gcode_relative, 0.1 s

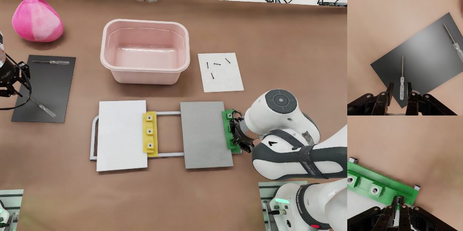R 225 -332 55, 0 -4 -100, -91 -41 1, 5. L 399 419 118, 0 0 -100, 80 -60 1, 27. Camera 10 -9 859, 37 -11 -92, -4 -99 10

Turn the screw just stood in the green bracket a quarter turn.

T1 G91 G1 X0.1 Y0.2 Z0.5 A0.0 B0.0 C1.3 S21.9
T2 G91 G1 X0.0 Y0.0 Z0.0 A0.0 B0.0 C0.0 S27.3
